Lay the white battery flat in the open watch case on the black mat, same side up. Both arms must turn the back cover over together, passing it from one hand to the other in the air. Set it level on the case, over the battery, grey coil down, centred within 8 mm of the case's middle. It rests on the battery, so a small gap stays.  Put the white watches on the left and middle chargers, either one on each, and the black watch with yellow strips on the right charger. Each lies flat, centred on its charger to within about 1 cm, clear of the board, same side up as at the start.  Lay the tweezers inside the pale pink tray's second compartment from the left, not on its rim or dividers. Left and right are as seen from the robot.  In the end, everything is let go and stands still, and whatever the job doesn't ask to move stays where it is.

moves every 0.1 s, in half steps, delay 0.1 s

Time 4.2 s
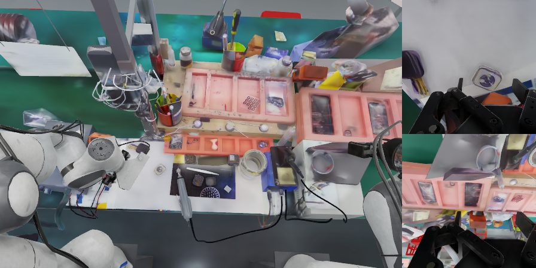C567 R614669315504587550400503503088e590627165 L421766318488599507455501411081e408605264

L503516502
L504510505
L503506504
L503502504
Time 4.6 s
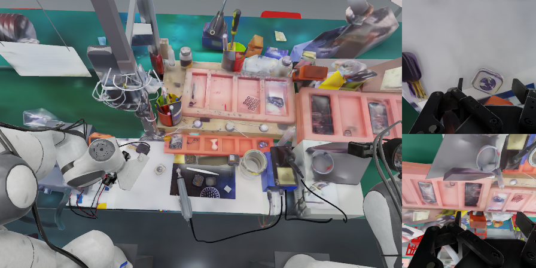C567 R614669315504587550400503503088e590627165 L421768318489599506455500411081e407607266

hold
hold
L502500501500500500460
L502500501500500500460
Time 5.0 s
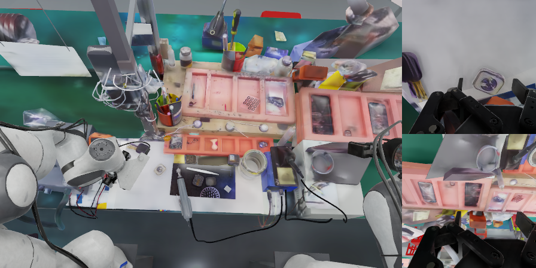C567 R614669315504587550400503503088e590627165 L422769318489599506455501411079e406607266

L500500500500500500460
L500500500500500500460
L500500500500500500460
L502502497500500500460
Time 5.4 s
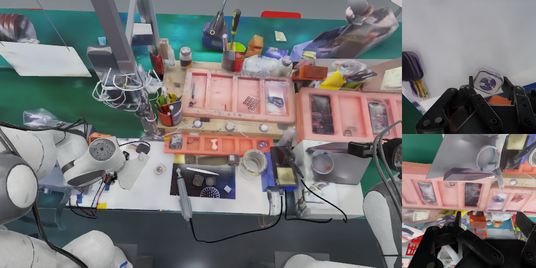C567 R614669315504587550400503503088e590627165 L421768319489599507455501411050e407607266

L513488501500500500460
L527476506500500500460
L564458513498506499490
L593440517500516500490
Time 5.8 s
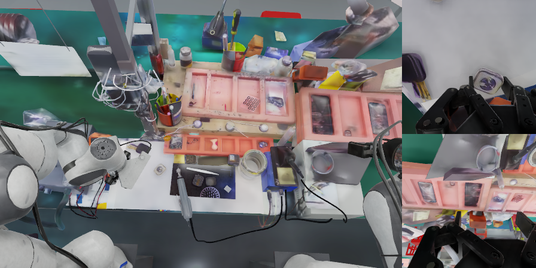C567 R614669315504587550400503503088e590627165 L426767320491599506456501410050e409606266

L624438516501526503490
L640442511501532507490
L651454508502540508490
L660462513501544507490
